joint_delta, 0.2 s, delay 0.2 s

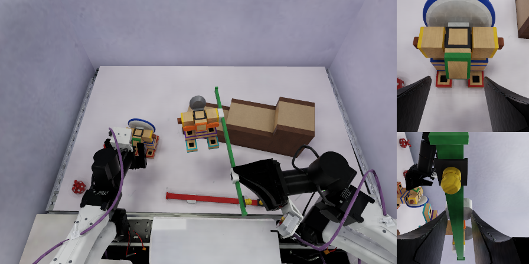R joints 48 30 28 5 -52 -88, 84 -49 305, -16 99 2, -1 -3 100, 30. L joints -7 32 8 5 2 1, 261 275 95, 93 -12 -34, -14 -99 -1, 71. Camera -110 32 836, 51 2 -86, 1 -100 -2

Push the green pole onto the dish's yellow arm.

R500500500500500500470 L499571501586502493499
